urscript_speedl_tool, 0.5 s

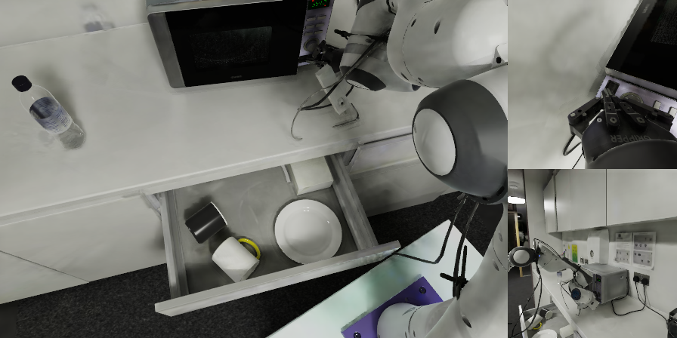R 158 675 707, -53 53 67, -53 -82 23, 0. Camera 1118, -1 89 46, 100 1 0

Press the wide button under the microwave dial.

speedl(in_tool([0.017, 0.010, -0.102, 0.00, 0.00, 0.00]), a=5)
rq_move(255)
